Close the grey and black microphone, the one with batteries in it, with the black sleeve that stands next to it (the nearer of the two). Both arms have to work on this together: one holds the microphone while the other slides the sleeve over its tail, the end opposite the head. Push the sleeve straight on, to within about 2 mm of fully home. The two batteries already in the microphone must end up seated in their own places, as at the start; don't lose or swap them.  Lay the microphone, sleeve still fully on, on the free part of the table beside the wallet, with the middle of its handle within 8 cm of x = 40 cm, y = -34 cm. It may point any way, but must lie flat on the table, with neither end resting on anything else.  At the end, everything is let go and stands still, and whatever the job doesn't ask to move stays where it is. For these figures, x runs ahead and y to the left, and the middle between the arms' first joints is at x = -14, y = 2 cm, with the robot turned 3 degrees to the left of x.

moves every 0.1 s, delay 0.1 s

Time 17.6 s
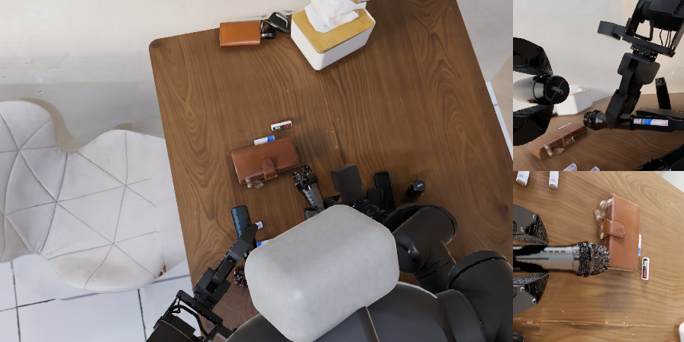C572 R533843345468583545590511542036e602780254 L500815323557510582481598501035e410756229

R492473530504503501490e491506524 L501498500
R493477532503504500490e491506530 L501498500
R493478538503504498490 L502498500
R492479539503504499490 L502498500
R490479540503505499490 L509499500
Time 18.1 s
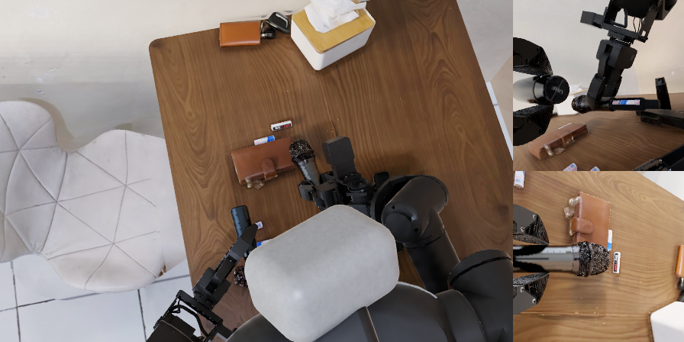C572 R529834357472583548592509538036e593783266 L500815323557510582481598501035e411757230

R491480540503505499490 L517501501
R489481539503505499490e484500535 L529503501
R491482539503505499490e488497536 L535505502500501499490
R492483538502504498490 L539505502
R491482538502505498490 L539505503
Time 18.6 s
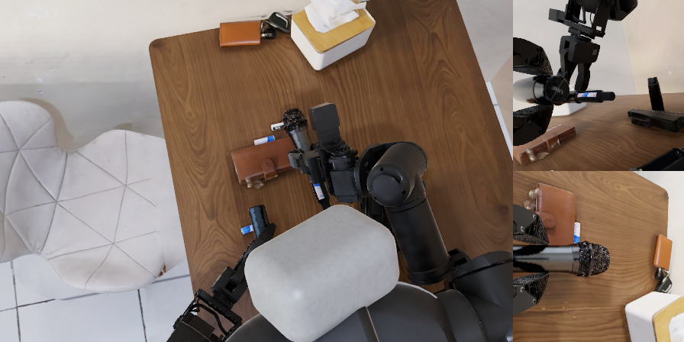C572 R525828373479583551595504532036e583783281 L512817324557510582480598501035e417764232

R489481539503505499490e484493533 L539504503501501498490
R491482538503505499490e490491534 L539504503
R492483537502504498490 L538504506
R491482537502504499490 L538503507
R493485525502503500490 L535500511
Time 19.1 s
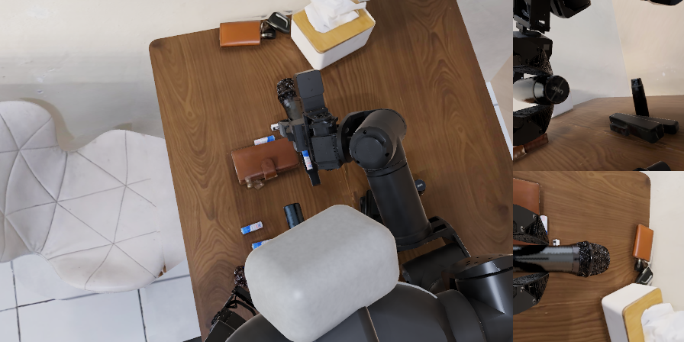C572 R520822388485583554597500526036e576780293 L530820326557509581482598502035e429774236

R499490513502502500490e508495513 L531498512
R501495506e516497510 L522496511
R503496506 L511496514
R501495506 L504497516
R500494506 L502496517
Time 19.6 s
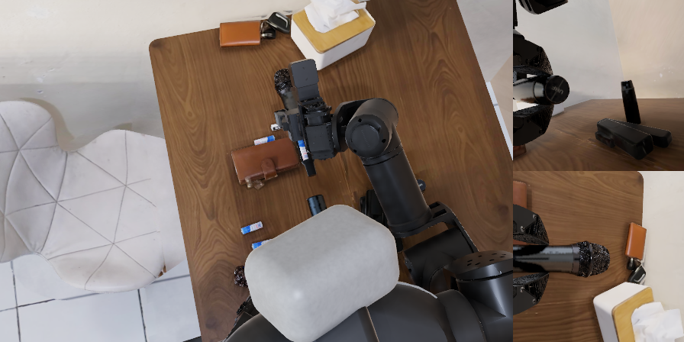C572 R520821390486583554597500525036e578778299 L539821332558510581482598501035e437778240

R501494506e515496510 L502496514
R501494506e519494512 L502496511
R503495507 L501497509
R501495506 L500497508
R500494506e512495508 L499497508
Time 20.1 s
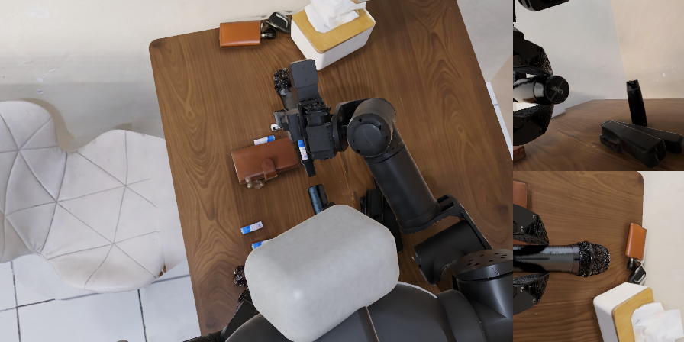C572 R520821390486583554597500525036e582777301 L539821336557510581482598501035e438778243

R501494506e515494510 L499496508
R503494507 L500495508
R501494506 L500496507
R501494506 L501496504
R501494506e505497504 L501497503
